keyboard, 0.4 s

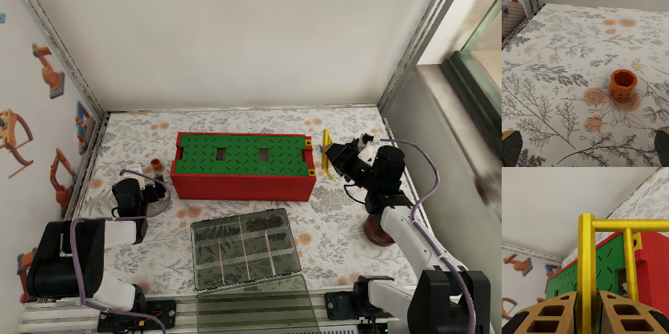R 223 655 482, -56 24 79, 47 88 7, 13. L -347 814 472, -23 43 87, 97 1 25, 93. Camera 879, 1 84 54, 100 -1 0

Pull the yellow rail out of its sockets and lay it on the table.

R> d18 f44 s2 k3 e1 l15 x13
